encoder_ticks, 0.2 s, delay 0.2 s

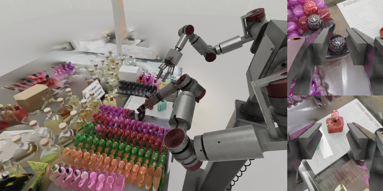R joints 151 -89 -86 -70 33 100 -37, 491 -45 200, 27 59 -76, 91 -42 0, 36. L joints 36 73 -23 -99 -19 86 -70, 520 191 122, 62 -15 -77, -25 -97 -1, 24. Camera 229 789 715, 34 -72 -60, -91 -42 0
3764,1036,1064,1251,2418,3187,1630,36,2460,2877,1791,918,1827,3032,1251,24

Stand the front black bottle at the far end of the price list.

3764,1036,1064,1251,2418,3187,1630,38,2378,2901,1755,905,1762,3105,1270,0
